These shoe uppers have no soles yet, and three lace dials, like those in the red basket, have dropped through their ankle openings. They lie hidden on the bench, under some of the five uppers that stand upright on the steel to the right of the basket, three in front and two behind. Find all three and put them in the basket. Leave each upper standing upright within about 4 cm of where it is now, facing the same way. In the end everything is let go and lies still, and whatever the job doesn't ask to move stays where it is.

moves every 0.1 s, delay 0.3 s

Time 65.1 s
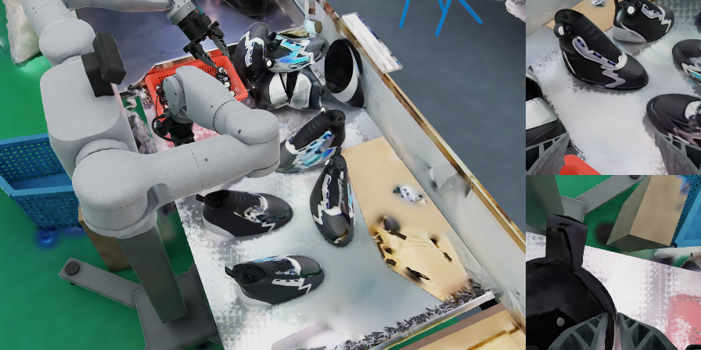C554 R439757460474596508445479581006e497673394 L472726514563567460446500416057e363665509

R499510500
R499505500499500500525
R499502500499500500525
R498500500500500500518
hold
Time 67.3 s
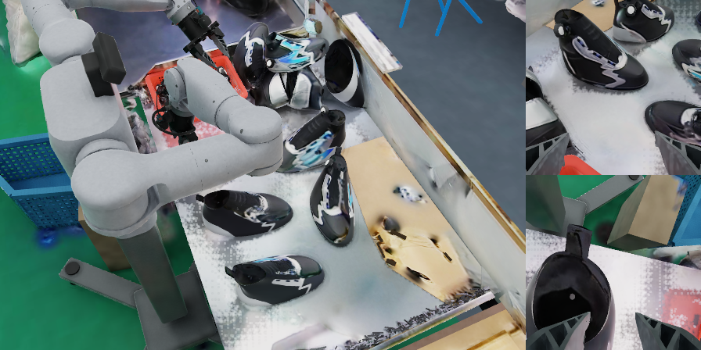C554 R441750459474596507445479581030e499670392 L472726514563567460446500416057e363665509

hold
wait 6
R507500504500504501500e501500498
R525501515500517502500e504501493
R554501529500533502500e507501486
R586501535500547503500e510501479
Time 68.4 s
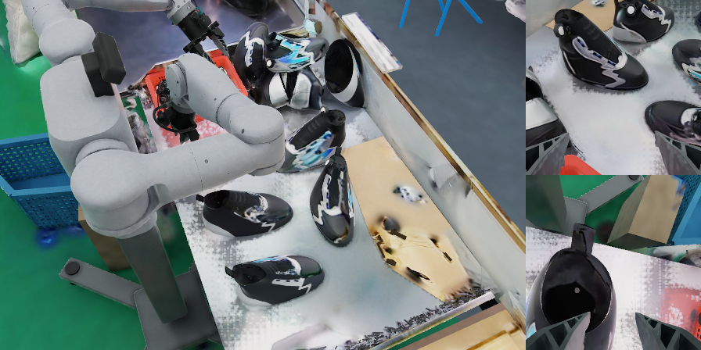C554 R442747459474596507446479582030e500668391 L472726514563567460446500416057e363665509

R615502531501557503500e512501473
R640502517501564501500e513501468
R655502495501567499500e511501466
R657501470500566499500e510500466
R646501448499561499500e508500468
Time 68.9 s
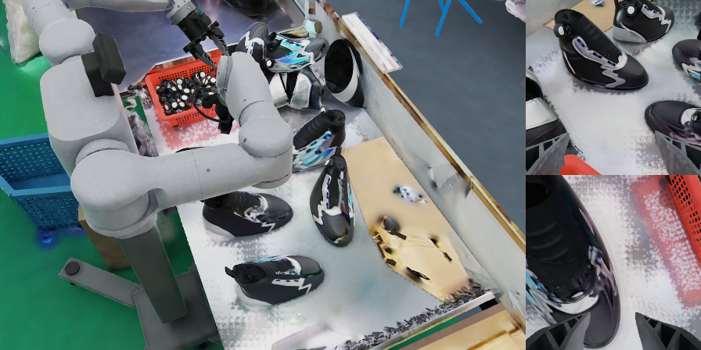C554 R480747472482595525516478596030e504668382 L472726514563567460446500416057e363665509

R623500437498552498500e505500472
R590499441498539499500e503501479
R553499460499524499500e502501487
R521500483499510500500e501501495
R504502496
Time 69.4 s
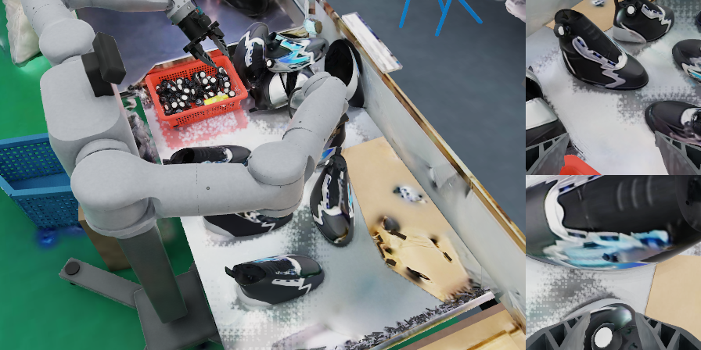C554 R548747453513596526591478535030e508668368 L472726514563567460446500416057e363665509

hold
R499502501
hold
hold
hold
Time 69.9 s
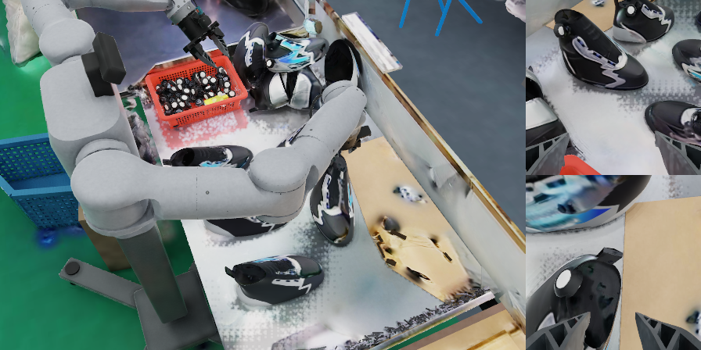C554 R557747445517596523595478521030e508669366 L472726514563567460446500416057e363665509

R501507502
R503512503
R504515503500499499500
R504515503
R503516503
R503515503
R502515503
R503516503
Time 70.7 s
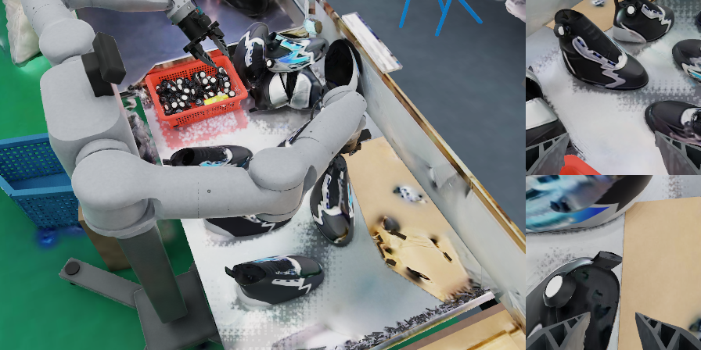C554 R559752447517596524595477522030e507671368 L472726514563567460446500416057e363665509

R503516503
R502514503
R501512503
R501511502
R501507501500500500471
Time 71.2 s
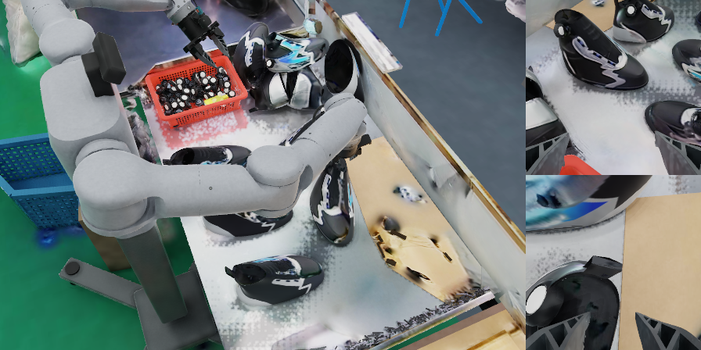C554 R561760449517596524595477522030e506675373 L472726514563567460446500416057e363665509

R501503500500500500471
R501501500500500499484
hold
hold
hold
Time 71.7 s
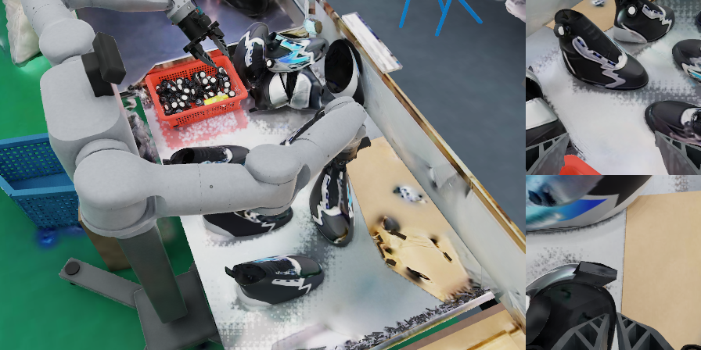C554 R561762449517596524595477522004e505677375 L472726514563567460446500416057e363665509

R501495499
R500489499
R501484499
R502482499
R502482500
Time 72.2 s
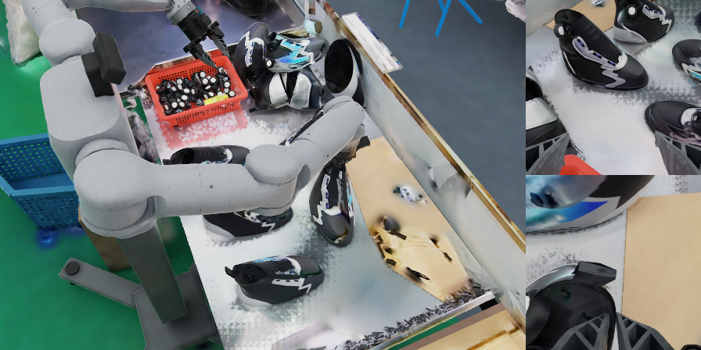C554 R560761449518596524595477522004e505676374 L472726514563567460446500416057e363665509

R501483500
R501487500
R501492500
R501496500
R500498500
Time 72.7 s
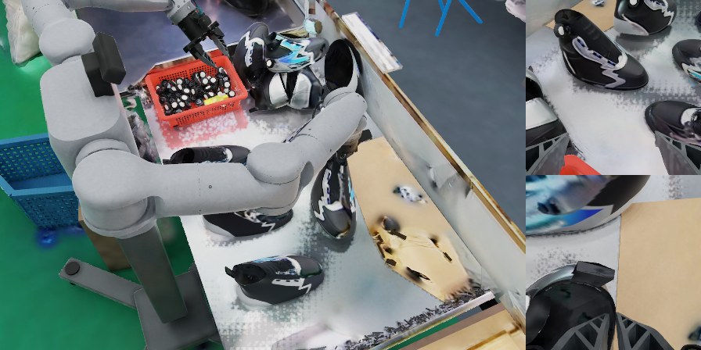C554 R561755449518596523595477523004e506673372 L472726514563567460446500416057e363665509

hold
hold
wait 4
R512495484e502496492
R537484448e506487472
R556474414499502500498e507480456
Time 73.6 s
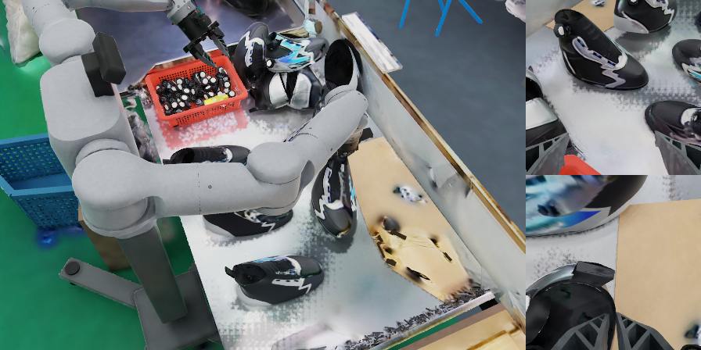C554 R561753449518595524595477522004e507672371 L472726514563567460446500416057e363665509

R550476417499504499498e505482459
R526487456e502491478
R505497488
hold
hold
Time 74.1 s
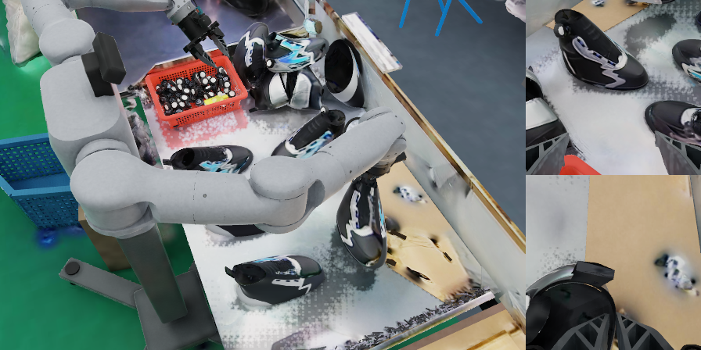C554 R577745421518596523595477521004e508666359 L472726514563567460446500416057e363665509

hold
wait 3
R492506518e500504511
R472518557e497512532
R447528588e493518550
R443526580501497502498e492516544
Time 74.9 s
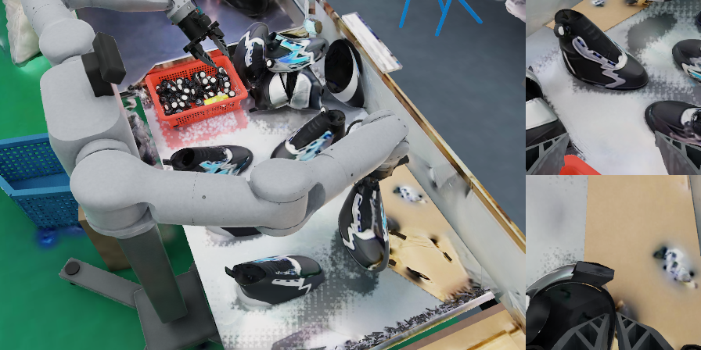C554 R577745423518596523595477520004e508667360 L472726514563567460446500416057e363665509

R467514541500497502498e495509523
R492504511
hold
hold
R498501501
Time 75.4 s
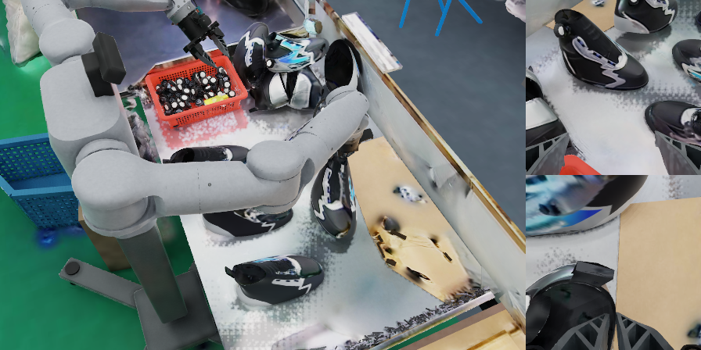C554 R561753449517596523595478521003e506672373 L472726514563567460446500416057e363665509

R498501501
R498501501
hold
R499506501
R499512501
R499516501
R498517501
R498513501
R498510501
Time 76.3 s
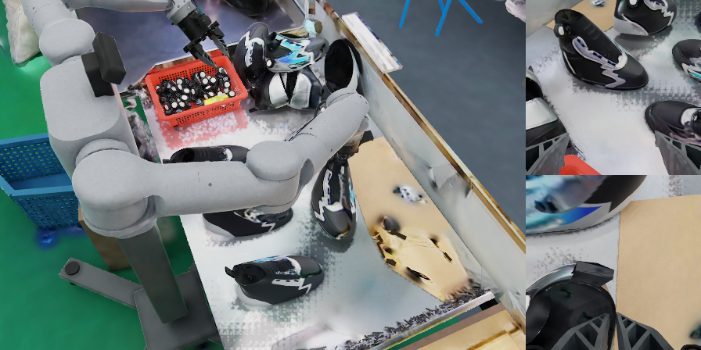C554 R561756449517596523595478521003e506673373 L472726514563567460446500416057e363665509

R499509501
R500507500500499499524
R500504500500499499524
R499501500500500500517
hold
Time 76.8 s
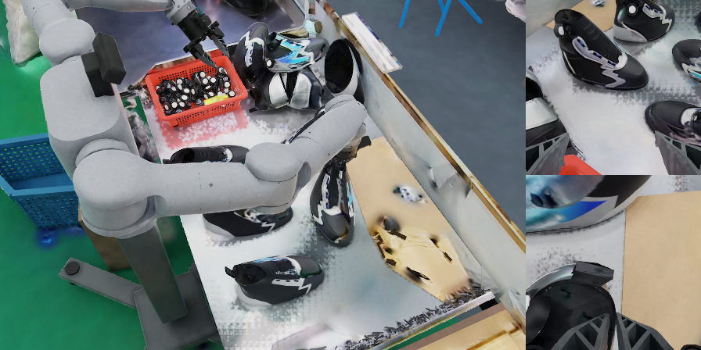C554 R561762449517596524595477522009e505676375 L472726514563567460446500416057e363665509

hold
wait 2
R499495498
R499489498
R500484498
R499483497
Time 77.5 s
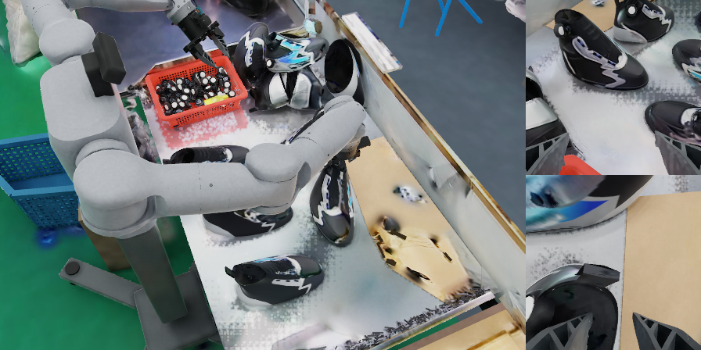C554 R560762449517596523595477522026e505676374 L472726514563567460446500416057e363665509

R498484497
R499486498
R499486498
R498485497
R499486497
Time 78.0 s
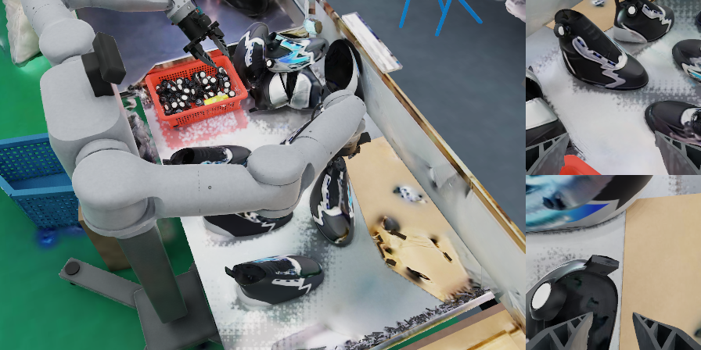C554 R559755448517596523595477522026e507672370 L472726514563567460446500416057e363665509

R499486497500500500532
R498485497500500500532
R498485498501500500519
R499491499
R500497499
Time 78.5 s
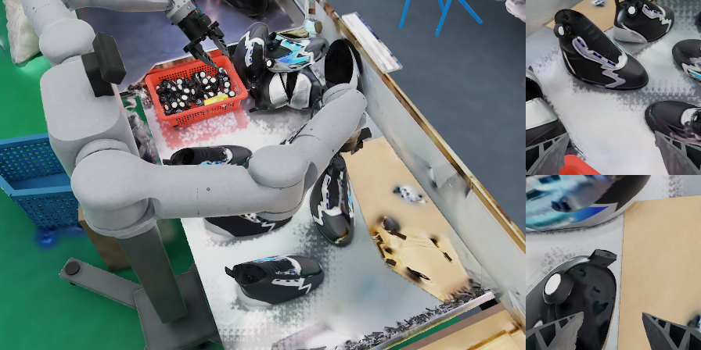C554 R558749446517596523595477522055e508669367 L472726514563567460446500416057e363665509

hold
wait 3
R498500501501500501500e500500498
R491503503505500502500e501502490
R483506504510500504500e501505478
R475509501514502506500e501508466
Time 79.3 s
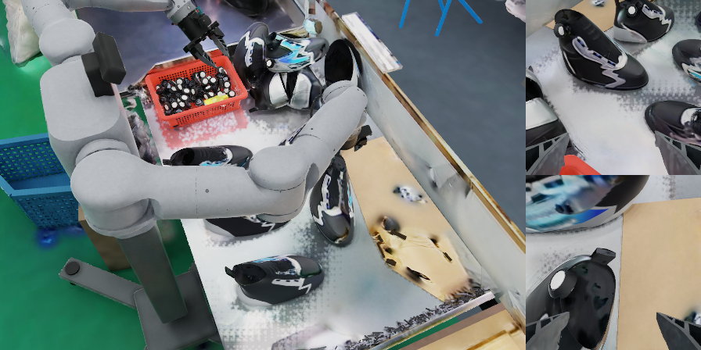C554 R558747446517596524595478522057e508668364 L472726514563567460446500416057e363665509

R469507498517505507500e499509458
R464503495518507509500e496510452
R463498491518510510500e492509451
R466494488517512510500e489507451
R468493484514513509500e487505455
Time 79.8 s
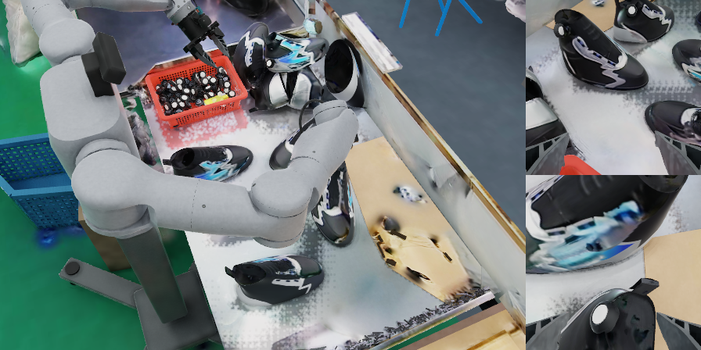C554 R544748449510587548598483510057e507670349 L472726514563567460446500416057e363665509

R473492483510512508500e487504462
R479494485507510507500e489503471
R488496490504506504500e492501482
R495499495502502502500e496501492
hold
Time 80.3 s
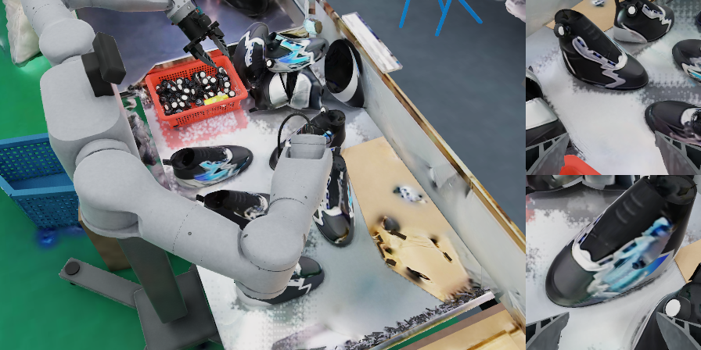C554 R530744444510576564599497489057e503673331 L472726514563567460446500416057e363665509

hold
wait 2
L503499500e501500501
L511497501499499498500e505499503
L522495501498497496500e511499506
L532494502497495495500e517498509
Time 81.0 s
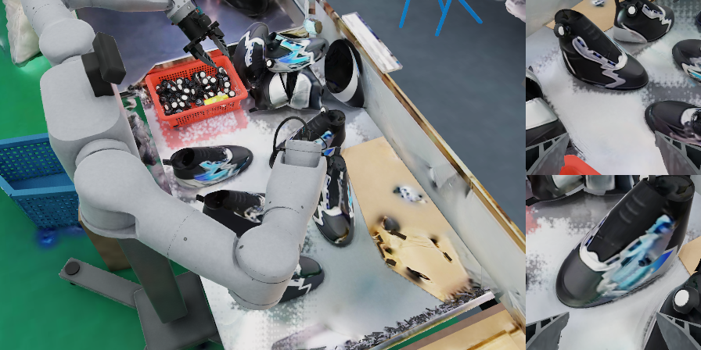C554 R528744442510574566599500485057e501673327 L472726514563567460446500416057e363665509

L542491501496494495500e523497512
L550490501495492495500e530497514
L557489501495490494500e535497514
L560491501494489495500e539497513
L563492499493488496500e545496512
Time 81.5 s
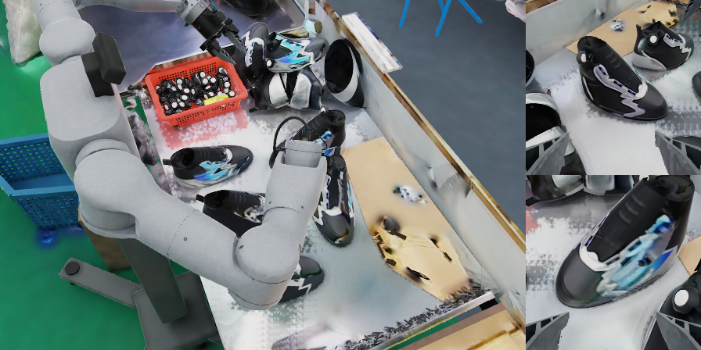C554 R528744442510574566599500485057e501673327 L487721515572559462454499411057e371664513

L566495499493486498500e549496510
L566499496493486500500e552496507
L563504493492485502500e554497503
L559511490493484504500e555497499
L554517486493484506500e556497494
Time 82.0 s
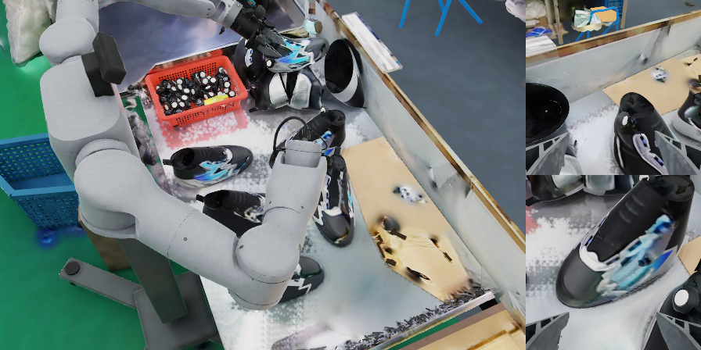C554 R528744442510574566599500485057e501673327 L523716516584548477479489403057e395662518

L549521481493485509500e556498490
L542525477495485511500e555498486
L534527472496486512500e552499482
L526530468496487513500e549499479
L519530466497488514500e545500476
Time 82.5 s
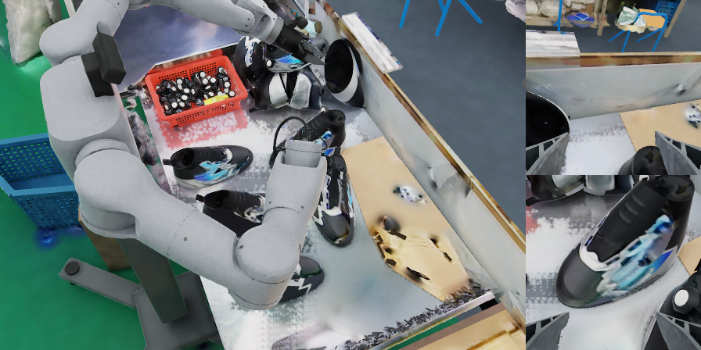C554 R528744442510574566599500485057e501673327 L547723511583555494509476403057e419661516

L512530463498489514500e541500475
L505528462499491514500e537500474
L500525464500493514500e532500475
L497521467500494513500e527501476
L495517470500495511500e522501479
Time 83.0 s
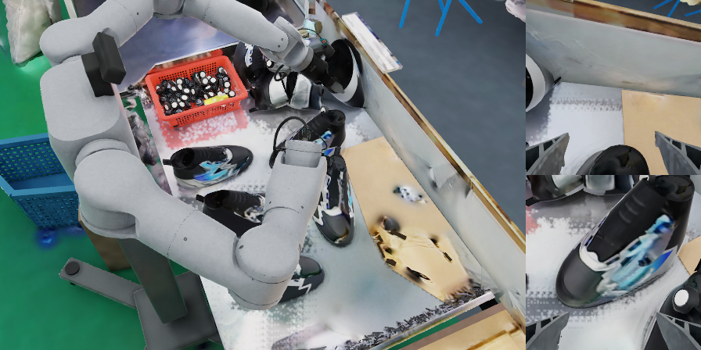C554 R528744442510574566599500485057e501673327 L557738494565576510540477412057e443660504

L494514476500496509500e517501483
L495511482500497506500e512501487
L497507490501499504500e507501492
L498504497e503500497
hold
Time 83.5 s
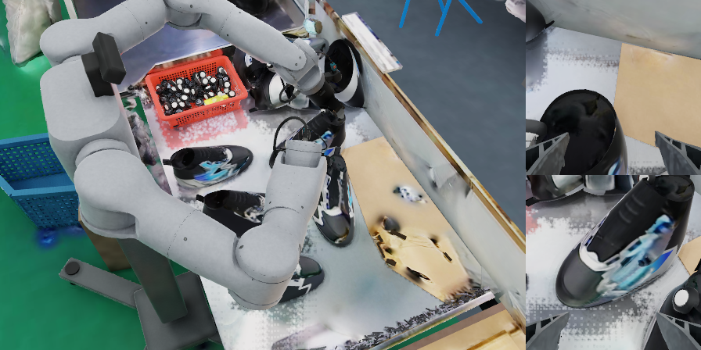C554 R528744442510574566599500485057e501673327 L555746481550585514551484416057e453660495

hold
hold
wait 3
L508511503499498500476
L516523506499496500476
L511519504500497500485
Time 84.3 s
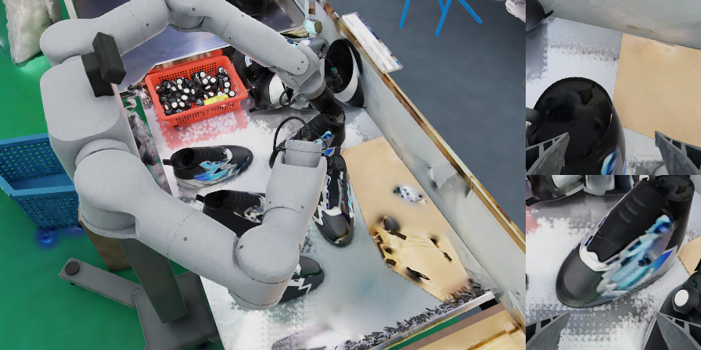C554 R528744442510574566599500485057e501673327 L554747480547587515552486416057e455661492

L503508500
hold
L503505501
L506510502
L505514502
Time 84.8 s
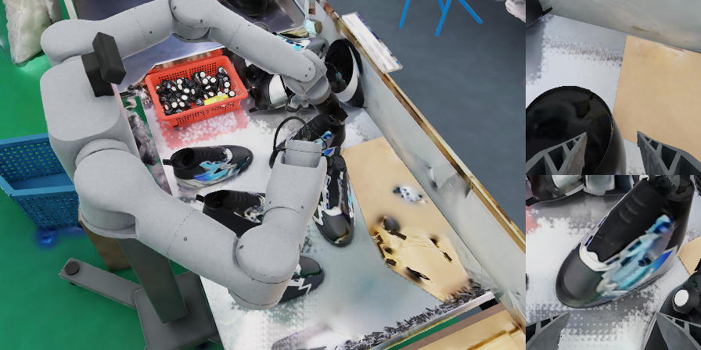C554 R528744442510574566599500485057e501673327 L558753481547587516555486418033e458666488

L505513502
L505512502
L504511501
L502507501500500500467
L500503500500500500467
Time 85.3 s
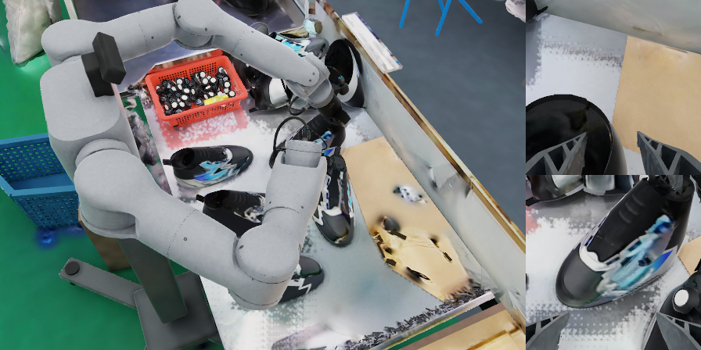C554 R528744442510574566599500485057e501673327 L561757482547586517555486418033e460669485

L499500500500500500481
L499500500500500500494
L499501500500500501494
L499501500500500501494
L500493500
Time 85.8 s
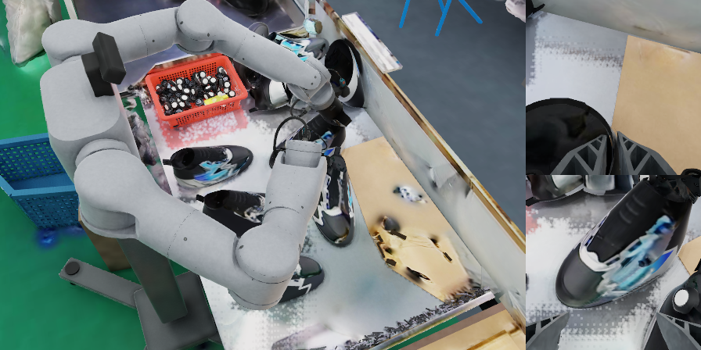C554 R528744442510574566599500485057e501673327 L562759482548586516555485418007e461671484

L500487500
L501481500
L501480501
L501487500
L500494500
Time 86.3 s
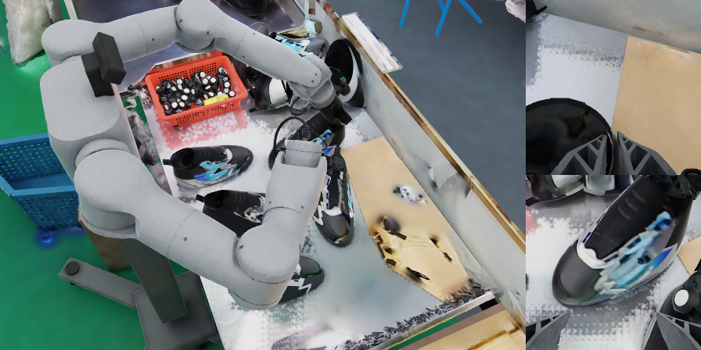C554 R528744442510574566599500485057e501673327 L562757482547587517555486418007e461669484

hold
hold
hold
hold
L506483502e501494499
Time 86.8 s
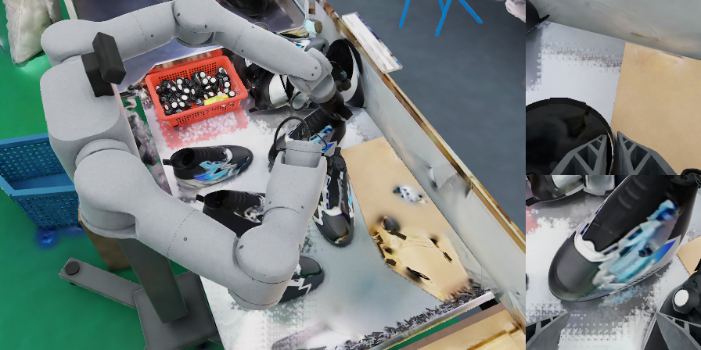C554 R528744442510574566599500485057e501673327 L562753482547587517555486418007e460665485

L516441506500497500494e504479495
L525389508500495499494e505461489
L524351503499498498494e504448484
L513345498499501497494e501445482
L502365495500503496494e498452483
L498412495501504497494e497469488
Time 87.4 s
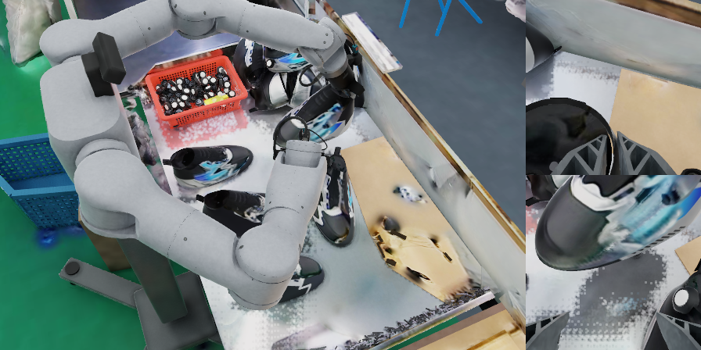C554 R528744442510574566599500485057e501673327 L566725485543588518558488420007e461657483

L499462497e498487495
L500493499
hold
hold
hold
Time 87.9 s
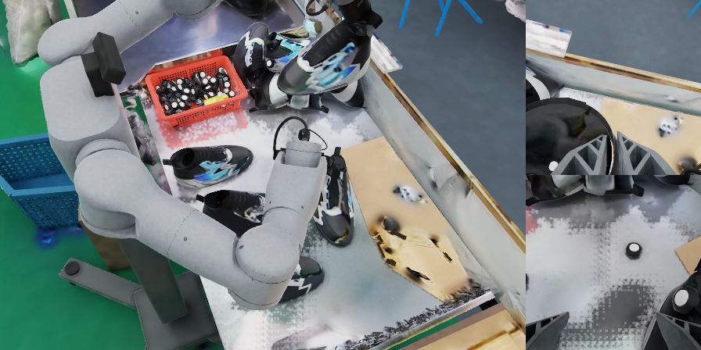C554 R528744442510574566599500485057e501673328 L567679483547587517555486417007e461640477

R500501503500501500500e501501503
R500505513502503501500e504502511
R499510528504505502500e508504523
R498516539504507503500e511506535
R499520546504510503500e512508544
R500526549504514503500e510508552
R500531548502517503500e507508558
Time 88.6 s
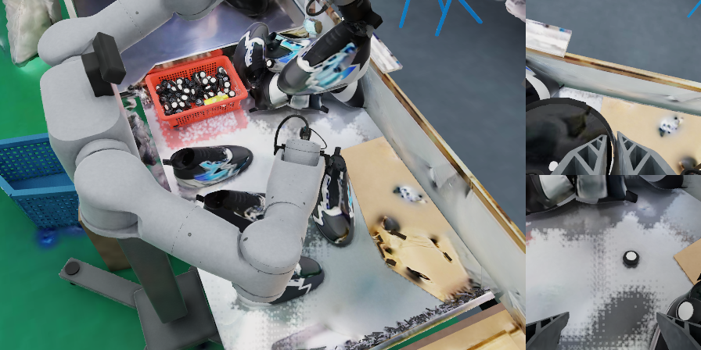C554 R530747451514571569597504476057e503675336 L567679483547587517555486417006e461640477

R500533543499518502500e503508561
R500532537498519500500e498507561
R499531528496520499500e493506560
R497528520495520498500e490505556
R496521515495518497500e487503550
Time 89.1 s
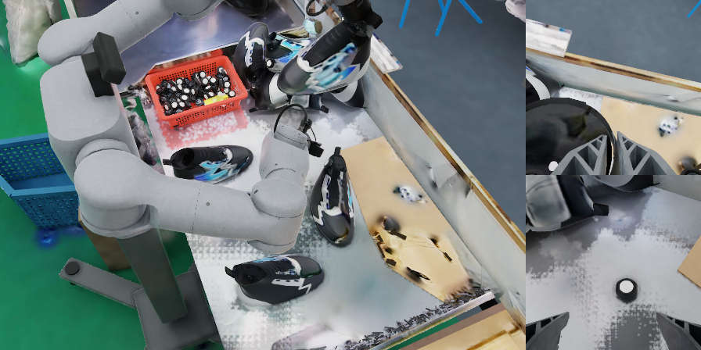C554 R535761470535570563583509444057e506678360 L567679483547587517555486417006e461640477

R494515510495515497500e487502541
R494510507496511497500e488501531
R495505505498506498500e492501519
R496502503e496500508
R498501501
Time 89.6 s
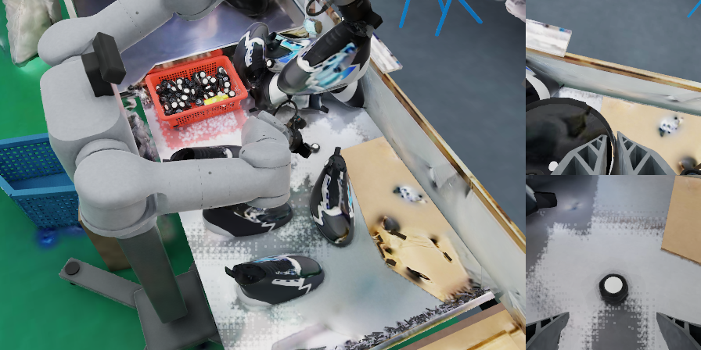C554 R535770475553572544562502421057e502680380 L567679483547587517555486417006e461640477

hold
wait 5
R504504503
R507508506
R508511507
R505509506
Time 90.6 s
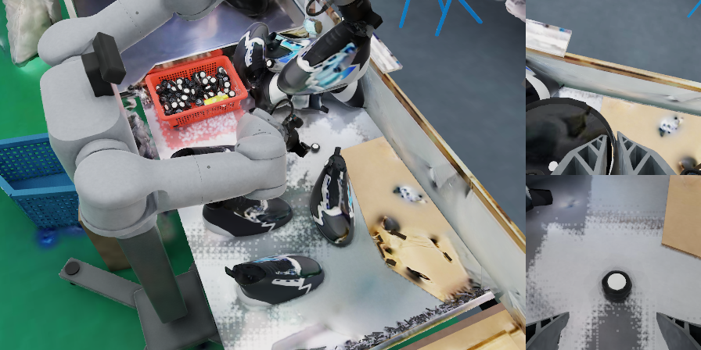C554 R535772476556572541559500419057e500681385 L567679483547587517555487417006e461640477

R505509505
R506510507
R507511507
R505509506
R505509506
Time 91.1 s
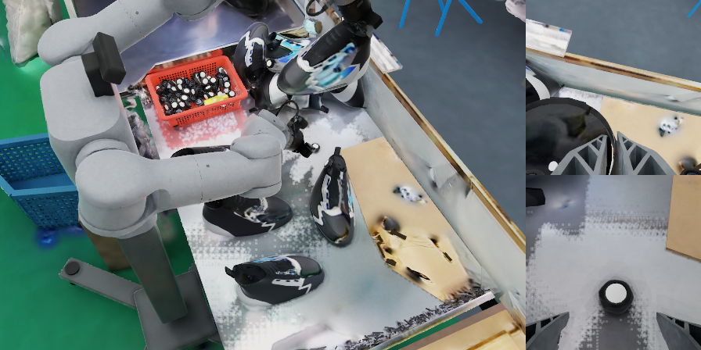C554 R539776479556572541559500419057e498684388 L567679483547587517555486417006e461640477

R506510506
R505509505
R505509505
R505509506
R503506504
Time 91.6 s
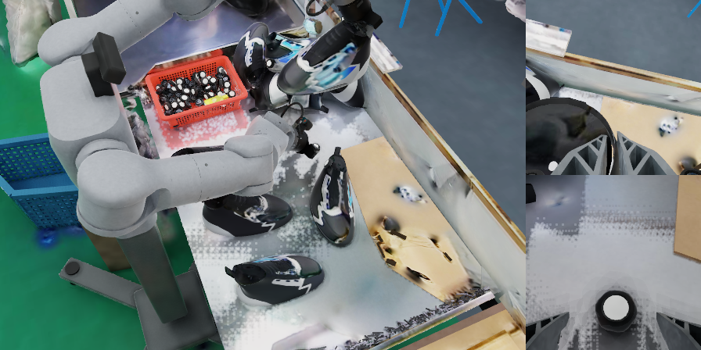C554 R543781481556572541559500419057e494689392 L567679483547587517555486417006e461640477

R499502502500499500460
R499500501500499500460
R500500501500500500460
R501500500500500500473
R499500500500499500473
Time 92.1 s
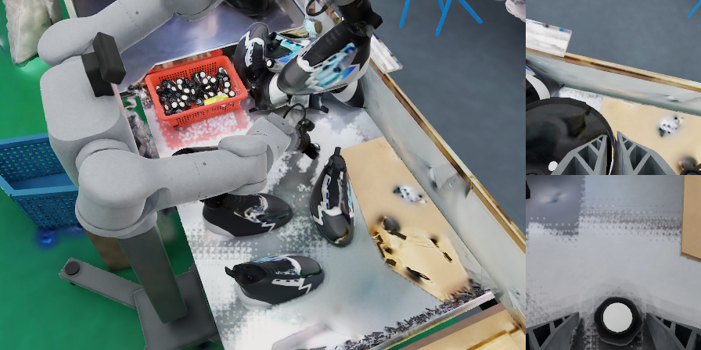C554 R544783483556572541559500419036e491691395 L567679483547587517555486417006e461640477

R499500500500499500473
R499495499
R499489497
R499484496
R499483496
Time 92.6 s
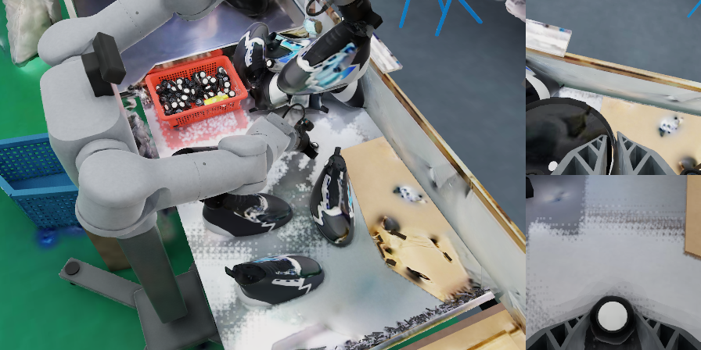C554 R543783483556572541559500419029e491691394 L567679483547587517555486417006e461640477

R499484497
R499484497
R500486497
R502491498
R502496499
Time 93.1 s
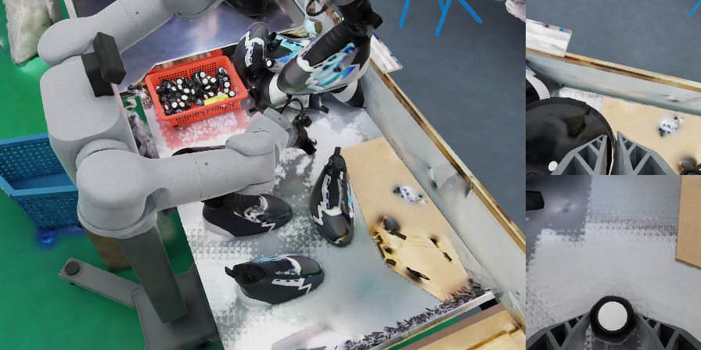C554 R541777482556572541560500420029e496686391 L567679483547587517555486417006e461640477

R501499499
hold
R502499499
R502499499
R502499499
R502499499
R502499499
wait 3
